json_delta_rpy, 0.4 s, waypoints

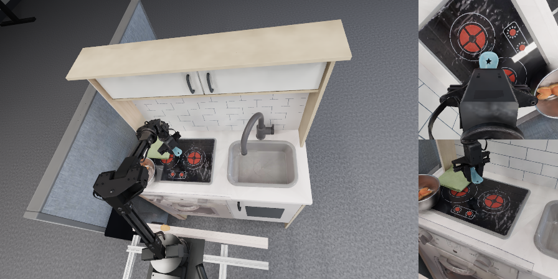R 342 70 69, 0 0 -100, -82 58 0, 22. Camera 9 -250 746, 47 24 -85, 14 -97 -19

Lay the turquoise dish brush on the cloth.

{"arm": {"position": {"x": 14.9, "y": 53.3, "z": -7.1}, "rotation": {"roll": -0.1, "pitch": 0.1, "yaw": -4.3}, "grip": 0.00}}
